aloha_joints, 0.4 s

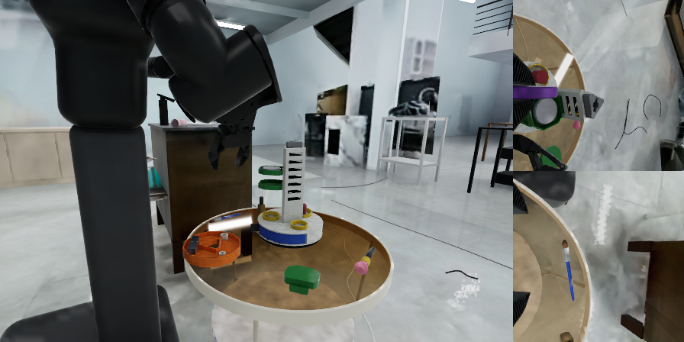R joints -26 -30 65 -129 16 65 57, 271 50 223, -2 53 -85, 100 9 4, 70. L joints 43 73 23 -145 57 27 -8, 350 150 384, 51 -68 -53, -80 -60 -1, 10. Camera -2 -698 377, 44 87 -21, 89 -45 1
[0.744, 1.274, 0.397, -2.531, 0.997, 0.479, -0.133, 0.11, -0.447, -0.530, 1.126, -2.244, 0.275, 1.129, 0.988, 0.74]

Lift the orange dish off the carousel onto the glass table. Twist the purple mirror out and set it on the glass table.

[0.721, 1.311, 0.299, -2.475, 0.944, 0.381, -0.182, 0.00, -0.761, -0.452, 1.266, -2.114, 0.285, 1.082, 1.197, 0.75]
